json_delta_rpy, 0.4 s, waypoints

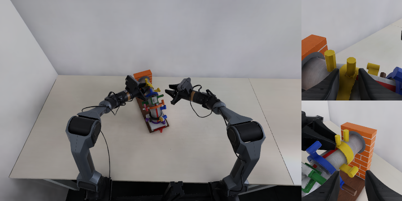R 454 -42 215, 53 79 -29, 83 -56 0, 32. L 484 86 196, 68 -67 -30, -70 -71 -1, 23. Camera -117 41 929, 57 2 -82, 3 -100 0

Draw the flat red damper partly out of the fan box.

{"right": {"position": {"x": -0.2, "y": -0.1, "z": -0.5}, "rotation": {"roll": 0.1, "pitch": 0.1, "yaw": 0.0}}, "left": {"position": {"x": 0.5, "y": -1.7, "z": 7.4}, "rotation": {"roll": -0.9, "pitch": -1.5, "yaw": -0.3}}}
